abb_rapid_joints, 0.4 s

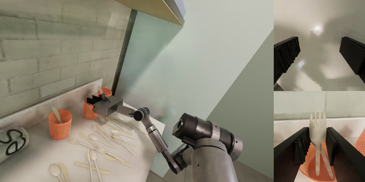R joints 116 -68 -58 -105 44 44 -14, 746 -402 125, 94 23 -26, 24 -97 0, 27. L joints 7 106 -132 -113 86 147 -23, 409 448 41, -27 3 -96, 96 -5 -27, 72. Base. Head -50 36. Camera 239 -31 575, 49 -74 -46, -70 -64 30
T_ROB_R: MoveAbsJ [116.3,-67.6,-57.9,-104.9,43.6,43.5,-14.0], vmax, fine, tool0;
T_ROB_R: g_MoveTo 26.5;
T_ROB_L: MoveAbsJ [7.0,106.2,-132.1,-113.0,85.7,147.1,-22.6], vmax, fine, tool0;
T_ROB_L: g_MoveTo 72.0;
Set_base [0.0,0.0,0.0];
Set_head [-49.9,36.0];

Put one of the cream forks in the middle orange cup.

T_ROB_R: MoveAbsJ [116.3,-67.1,-57.9,-104.9,44.1,44.0,-14.1], vmax, fine, tool0;
T_ROB_R: g_MoveTo 41.5;
T_ROB_L: g_MoveTo 71.0;
Set_head [-49.8,36.0];
